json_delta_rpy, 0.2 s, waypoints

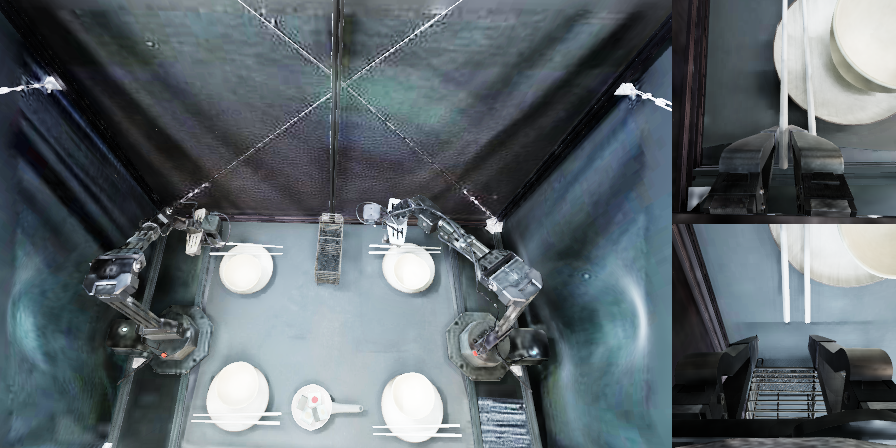R 324 -167 129, 2 29 -96, -100 5 -1, 40. L 310 382 57, 1 -50 -86, -100 2 -3, 5. Camera -206 5 1248, 45 -1 -89, 2 -100 2

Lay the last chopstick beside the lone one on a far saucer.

{"right": {"position": {"x": -3.4, "y": 4.2, "z": -4.1}, "rotation": {"roll": 0.6, "pitch": 1.4, "yaw": -0.9}}, "left": {"position": {"x": -13.6, "y": -1.7, "z": -16.5}, "rotation": {"roll": -1.5, "pitch": 2.9, "yaw": 0.4}, "grip": 0.00}}
